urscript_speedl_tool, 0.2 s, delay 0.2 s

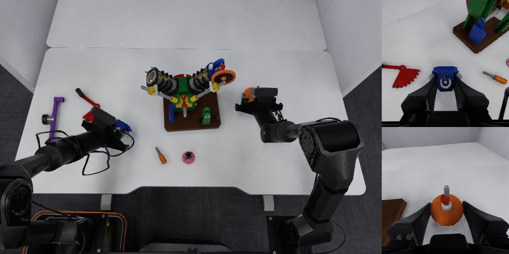R 244 807 463, -6 51 86, 100 4 5, 71. L -231 778 314, 31 77 56, 85 4 -52, 32. Camera 849, 1 92 39, 100 -2 0

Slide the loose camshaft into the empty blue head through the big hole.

speedl(in_tool([0.017, 0.002, -0.002, -0.13, -0.15, 0.69]), a=5) # right
rq_move(177) # right
speedl(in_tool([0.014, -0.028, 0.017, 0.19, -0.20, 0.66]), a=5) # left
rq_move(255) # left
